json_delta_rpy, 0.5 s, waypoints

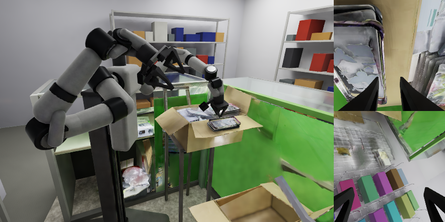R 325 -248 400, 79 3 -62, 28 88 40, 89. L 520 190 126, 14 29 -95, -44 88 20, 27. Base. Camera 391 -791 492, -16 92 -34, 98 17 0

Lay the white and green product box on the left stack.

{"left": {"position": {"x": -38.7, "y": 27.6, "z": 7.8}, "rotation": {"roll": -16.5, "pitch": 6.6, "yaw": 0.1}, "grip": 0.32}, "base": {"forward": -0.2, "left": -0.1, "turn_left": 0.0}}
